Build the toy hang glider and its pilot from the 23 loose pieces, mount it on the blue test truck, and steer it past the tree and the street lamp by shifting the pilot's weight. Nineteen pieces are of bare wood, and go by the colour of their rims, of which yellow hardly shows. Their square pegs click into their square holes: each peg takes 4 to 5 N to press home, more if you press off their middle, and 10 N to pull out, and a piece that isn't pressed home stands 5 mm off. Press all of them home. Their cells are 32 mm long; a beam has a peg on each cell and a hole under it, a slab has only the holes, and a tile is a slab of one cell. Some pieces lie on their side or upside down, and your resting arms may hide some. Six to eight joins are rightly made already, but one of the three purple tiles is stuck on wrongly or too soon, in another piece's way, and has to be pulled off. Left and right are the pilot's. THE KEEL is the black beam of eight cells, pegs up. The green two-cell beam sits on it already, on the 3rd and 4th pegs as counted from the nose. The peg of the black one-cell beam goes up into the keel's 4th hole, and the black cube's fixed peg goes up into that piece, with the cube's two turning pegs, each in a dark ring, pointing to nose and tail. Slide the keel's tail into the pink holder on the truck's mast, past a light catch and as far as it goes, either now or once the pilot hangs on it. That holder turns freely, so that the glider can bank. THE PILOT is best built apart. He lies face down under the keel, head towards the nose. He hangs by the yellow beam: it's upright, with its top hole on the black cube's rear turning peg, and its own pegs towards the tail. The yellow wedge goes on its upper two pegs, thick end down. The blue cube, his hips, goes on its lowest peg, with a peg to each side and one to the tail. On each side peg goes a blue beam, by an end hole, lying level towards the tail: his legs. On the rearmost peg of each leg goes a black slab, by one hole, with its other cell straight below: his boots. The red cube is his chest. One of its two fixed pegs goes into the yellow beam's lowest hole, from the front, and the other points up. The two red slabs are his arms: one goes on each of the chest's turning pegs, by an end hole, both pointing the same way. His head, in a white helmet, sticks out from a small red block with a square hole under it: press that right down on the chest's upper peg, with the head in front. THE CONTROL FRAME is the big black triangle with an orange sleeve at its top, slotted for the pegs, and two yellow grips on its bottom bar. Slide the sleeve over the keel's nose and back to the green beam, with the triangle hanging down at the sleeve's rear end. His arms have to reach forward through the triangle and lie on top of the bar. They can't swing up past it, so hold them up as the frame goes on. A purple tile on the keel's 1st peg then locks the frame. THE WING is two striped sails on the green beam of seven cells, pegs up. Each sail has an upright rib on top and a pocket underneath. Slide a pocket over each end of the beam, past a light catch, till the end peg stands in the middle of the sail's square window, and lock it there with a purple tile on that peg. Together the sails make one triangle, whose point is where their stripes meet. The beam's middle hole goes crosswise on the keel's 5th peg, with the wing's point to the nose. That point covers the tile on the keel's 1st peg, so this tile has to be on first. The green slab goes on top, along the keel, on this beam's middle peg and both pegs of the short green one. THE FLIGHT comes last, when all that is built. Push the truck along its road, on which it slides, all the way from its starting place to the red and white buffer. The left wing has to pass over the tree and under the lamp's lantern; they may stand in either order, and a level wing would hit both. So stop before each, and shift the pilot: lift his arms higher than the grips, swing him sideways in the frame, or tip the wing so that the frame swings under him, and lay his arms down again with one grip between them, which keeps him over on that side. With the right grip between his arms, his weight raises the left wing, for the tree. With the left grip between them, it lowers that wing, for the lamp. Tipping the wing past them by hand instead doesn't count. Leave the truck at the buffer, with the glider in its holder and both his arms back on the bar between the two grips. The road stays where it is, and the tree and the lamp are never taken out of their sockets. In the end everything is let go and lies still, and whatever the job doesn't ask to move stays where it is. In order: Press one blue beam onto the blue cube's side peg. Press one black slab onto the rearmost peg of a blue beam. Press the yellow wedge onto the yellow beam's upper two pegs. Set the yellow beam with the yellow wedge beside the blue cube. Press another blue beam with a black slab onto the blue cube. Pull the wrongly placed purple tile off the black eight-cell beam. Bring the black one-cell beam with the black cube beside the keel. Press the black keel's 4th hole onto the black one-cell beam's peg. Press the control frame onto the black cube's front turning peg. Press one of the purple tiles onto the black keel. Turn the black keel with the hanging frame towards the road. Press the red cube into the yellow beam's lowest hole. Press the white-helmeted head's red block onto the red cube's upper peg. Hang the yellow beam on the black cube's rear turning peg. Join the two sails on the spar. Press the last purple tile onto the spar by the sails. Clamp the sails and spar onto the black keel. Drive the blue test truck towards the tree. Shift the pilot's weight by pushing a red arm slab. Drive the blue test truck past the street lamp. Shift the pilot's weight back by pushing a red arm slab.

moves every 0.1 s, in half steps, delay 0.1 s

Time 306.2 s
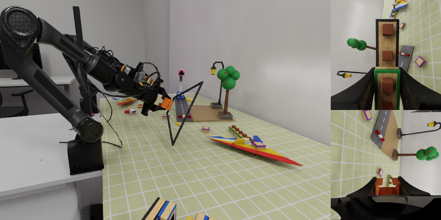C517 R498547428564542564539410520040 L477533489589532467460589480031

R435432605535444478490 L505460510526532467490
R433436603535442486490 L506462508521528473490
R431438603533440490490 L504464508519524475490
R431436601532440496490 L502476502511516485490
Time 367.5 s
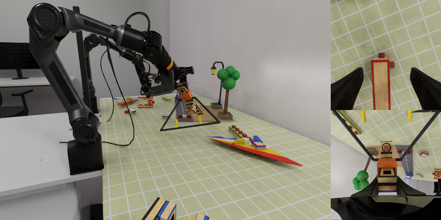C517 R515532426547560565412527539031 L473563533529596502495504400072

R536514454531548528490 L482522507491494510500
R536522458529546526490 L482522505491494510500
R528530469523534519490 L482522505491494510500
R519534477519524513490 L482522505491494510500
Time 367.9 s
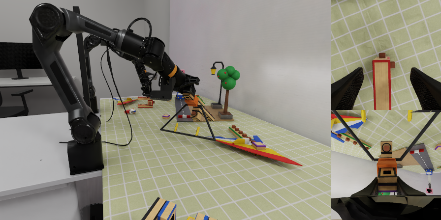C517 R521537419555560558423509563031 L473563534529596502495504400072

R511526489514514507490 L482522505491494510500
R504518498510506503490 L482522505491494510500
R502508504506502500490 L482522505491494510500
R500506506 L482522505491494510500
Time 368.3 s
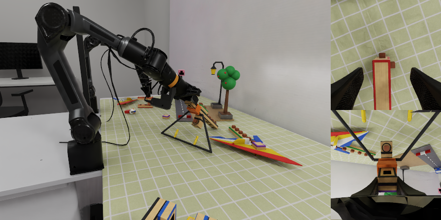C517 R523543416557560556429502570031 L473563534529596502496504400072

R498508506 L486520503494494508500
R498512506 L490514501496498506500
R498508506 L492510500
R496506504 L492508500
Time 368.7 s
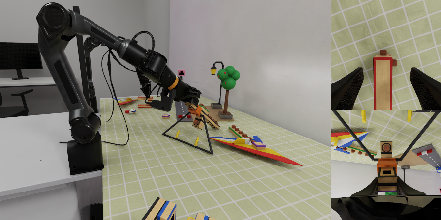C517 R524544416558558556429502571031 L472565534527596501498501400072

R496504504 L494506500
R496504504 L494506500
R496504504 L494506500
R496504504 L494506500
R494504504 L494506500
R494504506 L494506498
R494504506 L496504498
R496504504 L496506498
R496504504 L496506498
R496504504 L496504498
R494504504 L496504498
R494504504 L496504498
R494504504 L496504498
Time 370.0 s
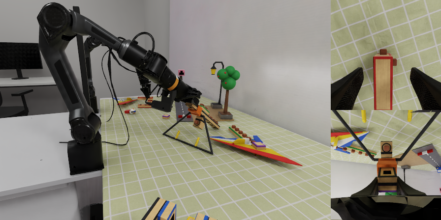C517 R524544416559558556430502571031 L472565534526597500498501400072

R494504506 L496504498
R494504506 L496504498
R494502504 L496504500
R496502504
R496504504
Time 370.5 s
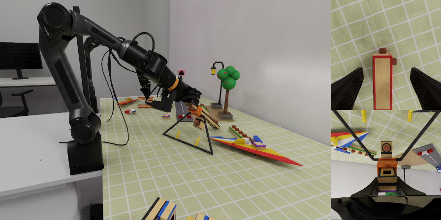C517 R524544416559558556430502571031 L471565534525597500498500400072

R494502504
R494502504
R494502504
R494502504
R494504506
R496502504502498502518
R496502504502498502518
R496502502502498502515
R498498504
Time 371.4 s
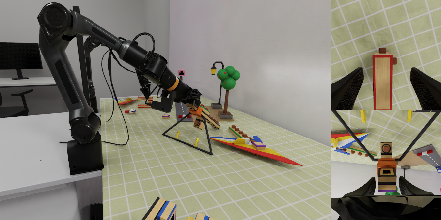C517 R524545416558559556430502571047 L471566534525597500498500400072

R498498504
R498496504
R496496504
R498496504
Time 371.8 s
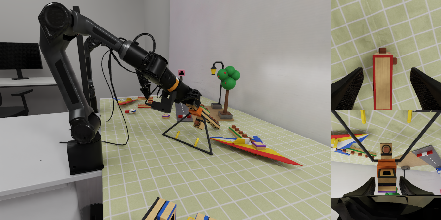C517 R524546416558559556429502571048 L471566534525597500498500400072

R498494504
R498494504
R498494504
R498494504
R498494504
R498494504
R498494504
R498494504
R498494504
R498494504
R500496502
R500496500
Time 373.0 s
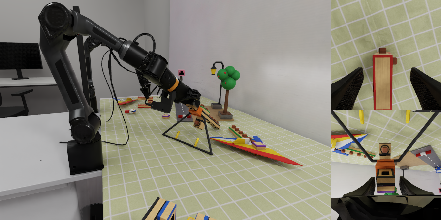C517 R523546416557559557429501570048 L471566534525597500498500400072

R500496500
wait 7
R483484483 L498486500
R466470466 L494472500
R457474438490502501514 L498488500
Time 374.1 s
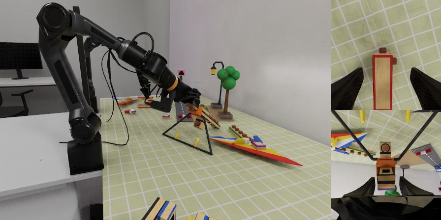C517 R523543415558557558429501571048 L471566534525597500498500400072

R456488418482502503514 L508502498
R468514386466506506508 L510504499
R477532365454506508500 L510502501
R482542347445506515500 L508500500
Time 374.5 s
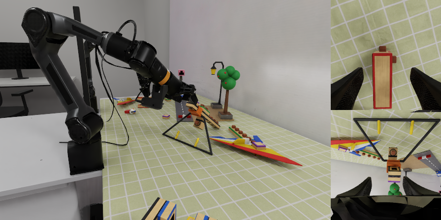C517 R517541400559564550431508572062 L470566534524597499498500400072

R486542337443504519500 L506500500
R487542333443500527500 L506500500
R485546331444496533500 L506498500
R483546329448492541500 L506498498
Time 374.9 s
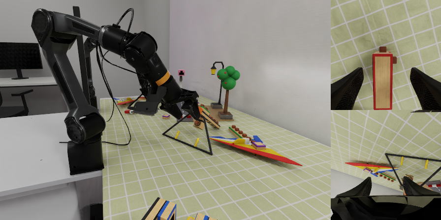C517 R515547374553581526431522569062 L471566534525597499498500400072

R483546329450490545500 L506498498
R481544329451486550500 L506498498
R481544327453484552500 L504498500
R479540329457482554500 L504498500
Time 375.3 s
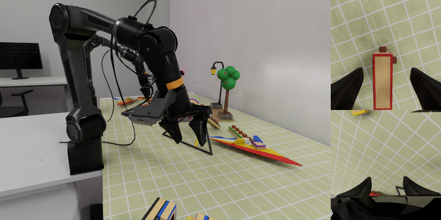C517 R513554347530595506423521560062 L471566534525597499498500400072

R479538331457480556500 L506498500
R480534347463482552500 L506498498
R481532361465484548500 L506498498
R484536391474488537500 L506498500
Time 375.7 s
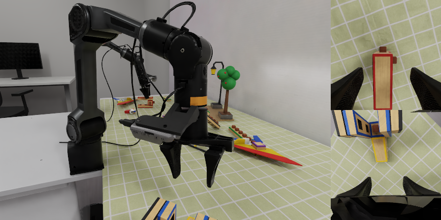C517 R511561322502599487413509549062 L471566534525597499498500400072

R486540415481490527500 L504498500
R493528448487492515500 L506498500
R498514470492494508500 L506498498
R503502482492496502500 L506498498
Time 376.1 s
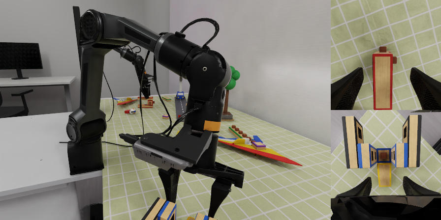C517 R508567311489597479411499545062 L471566534525597499498500400072

R505498484494496500500 L506498498
R507498486494496498500 L506498500
R507500486494498500500 L504498500
R507500486494498500500 L504498500
R505498488 L506498498
R505498488494498500500 L506498498
R507500488494498500500 L504498498
R507500486494498498500 L504498500
R507500486494498498500 L506498500
R507500488494498500500 L506498500
R505500488 L506498498
R505500488 L506498498
R505500488 L504498500
R507500488494498498500 L504498500
R507500488494498498500 L506498500
R505500488 L506498498
R505500488 L506498498
R503500488 L506498498
R503500490 L504498500
R503500490 L504498500
R503500490 L504498500
R503500490 L504498500
R503506488 L506504500
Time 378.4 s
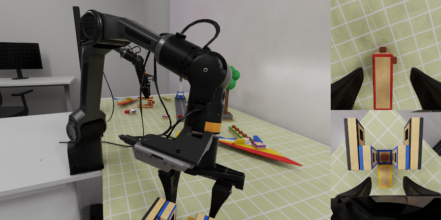C517 R509567310489597478410499544062 L471566534525597499498500400072

R501512490 L506510500
R498518494500500502500 L508516500
R496522496 L508518498
R496524496 L508518496502500500500
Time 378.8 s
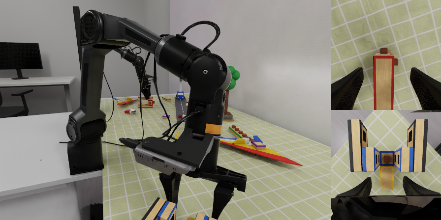C517 R509568309490597477410500543062 L471567535525597500499500400072

R496524496 L506518496
R498518496 L504512496
R498518496 L504512498
R496518494 L506512498
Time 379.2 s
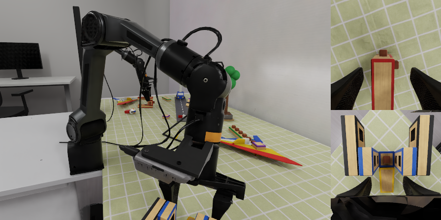C517 R509570309489597478410500543062 L472570535525597500499500400072

R496522492 L508516498
R496522492 L508518498
R496524492 L508518498
R496522492 L508516498
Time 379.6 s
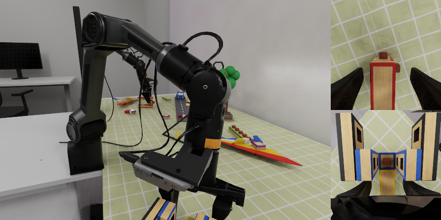C517 R509573308489597478410500543062 L473572535525597500499501400072

R496518492 L506512498
R496518494 L506512496
R496520494 L506514496
R496522494 L506516496
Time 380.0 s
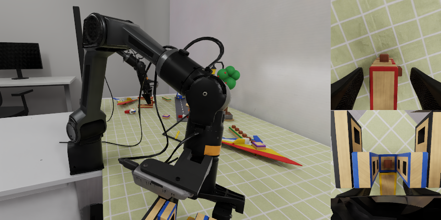C517 R509575307489597478410500544062 L473574535524597501499501400072

R496524494 L506516496
R494524494 L506516496
R494518496 L506510496
R496512496 L504506496
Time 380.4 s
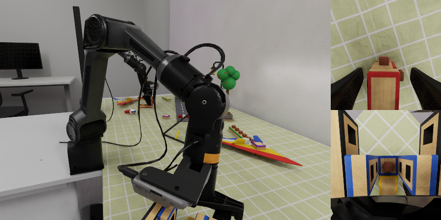C517 R508578307489597478410500544062 L474577535524597501499501400072

R498506498 L504502496
R498506498 L502500496
R498506498 L502500496
R498506498 L502500496
R498504498 L502500496
R498504498 L502500496
R498504498 L502500496
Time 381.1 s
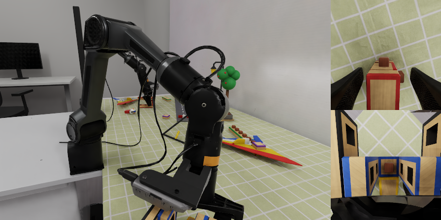C517 R508578306489597477410500543062 L474577535525597501499501400072

R498504498
hold
hold
R498504500
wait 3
L500500500500500500460
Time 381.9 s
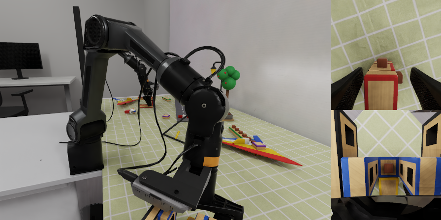C517 R508579306489597477410500544062 L474577534525597501499501400072

L500500500500500500460
L500500500500500500460
L500500500500500500460
L500500500500500500460
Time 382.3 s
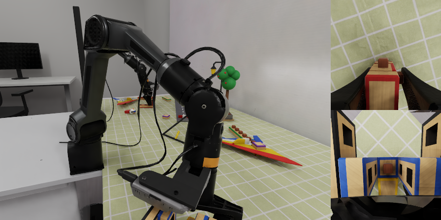C517 R508579306488597477410499544062 L474577534525597501499501400042

L500500500500500500460
hold
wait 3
R500500500500500500460
R500500500500500500460
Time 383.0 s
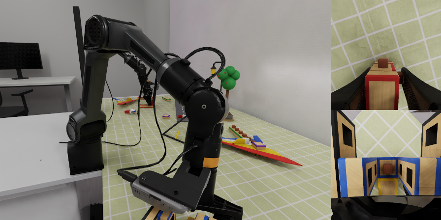C517 R508579306488597477410499544055 L474577534525597501498501400042

R500500500500500500460
R500500500500500500470
R500500500500500500470
R500500500500500500470
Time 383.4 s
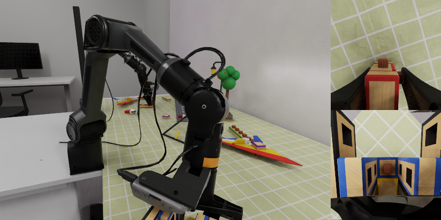C517 R508579306488597477410499544031 L474577534525597501498501400042

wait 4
R502472506500498500490 L500472498502502498490
R501446510500494500490 L502446494
R502434538492478496490 L509432478513516489490
R503426564486460491490 L520428467521526479490
R503440588483446487490 L528436453530538467490
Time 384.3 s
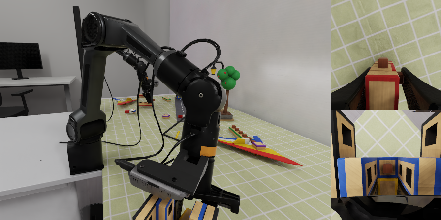C517 R507574309490596476408500539031 L475572532527596502494504400042

R501456592481440485490 L531448448532544462490
R503464590479438481490 L535452440534550456490
R506466586477436477490 L541450436537552452490
R508464585477436475490 L546444428535554448490
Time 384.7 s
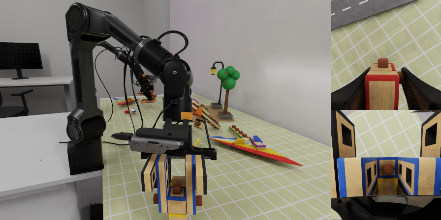C517 R505568325505594467401508508031 L479565522547588508472523407042

R510464583479438471490 L546440424533554446490
R510464583479438471490 L548436420531556442490
R510466583482438469490 L548434414529556441490
R510466583482440467490 L549430408525556439490
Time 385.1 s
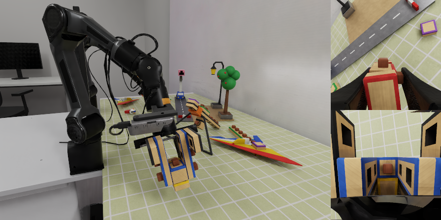C517 R504564339530588463406521474031 L485559510571571503455548424042

R510464585482440465490 L549428404523556439490
R510464585484440463490 L547426402519554437490
R510464585484440463490 L547430398515554439490
R510462587484440461490 L543436398511552442490
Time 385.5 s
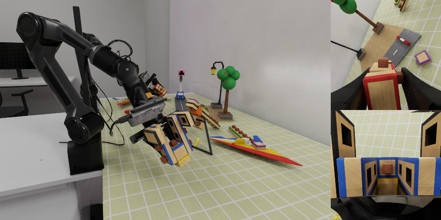C517 R503561353555578470424532444031 L493549495588546485454571446042

R509460589486440461490 L539438402507550444490
R507460590488440459490 L531436405505542450490
R507458594488440459490 L529430407500536454490
R505458598490440461490 L518434417500524466490
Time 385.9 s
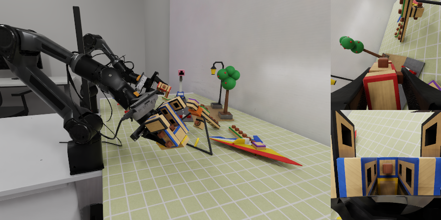C517 R503558366575565486452539421031 L498543479590524463462584460042

R505456600490440461490 L510440426497514478490
R503454600490440463490 L504456454499506488490
R501454604490440465490 L507468480496502492490
R499454604492442468490 L508478496
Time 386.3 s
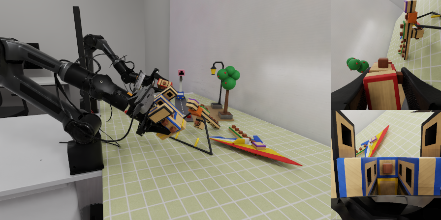C517 R502554381586551509486540410031 L499537468588514455467587464042

R497454604494442470490 L508480500
R495454604495444472490 L508480500
R495454606495444476490 L508480500
R493456606497444478490 L508480500
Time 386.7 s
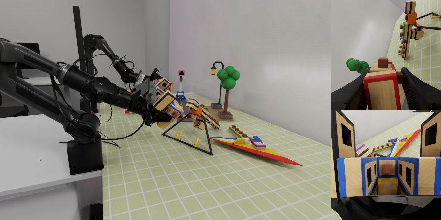C517 R501550397585540534519537409031 L499537468588514455467587464042

R493456606497444480490 L508480500
R492448614499442478490 L506482500
R492444622503440478490 L504488500
R489442628505436478490 L502492502
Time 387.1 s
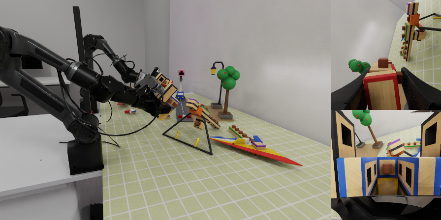C517 R499547413573537557548531418031 L500536468588513455468587463042

R489440632507434478490 L502494502
R485440635509432478490 L502494502
R483440635513432479490 L502494502
R484442623515436479490 L502494502
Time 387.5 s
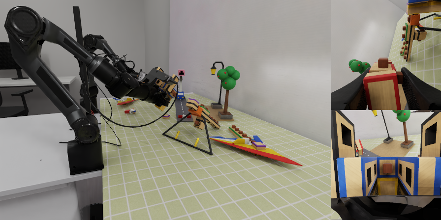C517 R497543433551533580575529441031 L500536468588513455469588463042

R484444615517440479490 L500494502
R485450595517450481490 L500496502
R486456579517458485490
R491462550513474489490 L500496502
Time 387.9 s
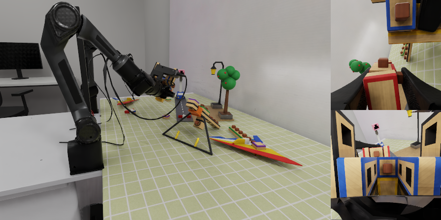C517 R495539450525525594591526468031 L500535468588512455469588463042

R495468528511486491490 L500496502
R497472514508494492490
R499474510508496492490 L500496502
R502474508508498492490 L500496502
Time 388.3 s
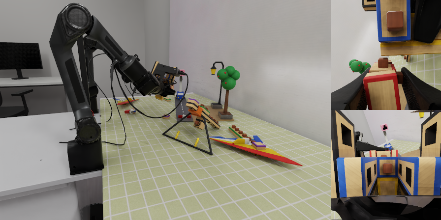C517 R494538454518523596594526476031 L500535468588512455469588463042

R502474508508498492490
R502474508506498494490
R502474508508498494490
R502474508508498494490
